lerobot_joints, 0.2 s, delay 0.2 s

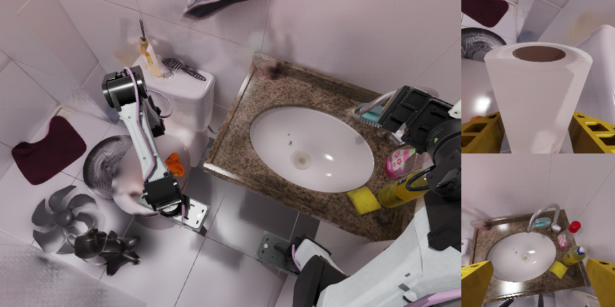R joints -12 74 127 -92 -3 -3, 229 -229 463, 77 -11 -63, -14 -99 0, 94. L joints 43 149 50 53 -14 -50, 289 515 -158, 34 64 -69, 90 -1 43, 60. Camera -68 -25 814, 33 15 -93, 40 -92 0
{"right_j1.pos": -12.2, "right_j2.pos": 74.1, "right_j3.pos": 127.1, "right_j4.pos": -92.1, "right_j5.pos": -3.4, "right_j6.pos": -2.6, "right_grip.pos": 100, "left_j1.pos": 43.4, "left_j2.pos": 149.3, "left_j3.pos": 50.5, "left_j4.pos": 53.4, "left_j5.pos": -13.6, "left_j6.pos": -50.2, "left_grip.pos": 63}

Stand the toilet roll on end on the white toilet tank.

{"right_j1.pos": -12.2, "right_j2.pos": 74.1, "right_j3.pos": 127.1, "right_j4.pos": -92.1, "right_j5.pos": -3.4, "right_j6.pos": -2.6, "right_grip.pos": 100, "left_j1.pos": 37.6, "left_j2.pos": 134.8, "left_j3.pos": 37.3, "left_j4.pos": 66.5, "left_j5.pos": -22.0, "left_j6.pos": -34.5, "left_grip.pos": 58}
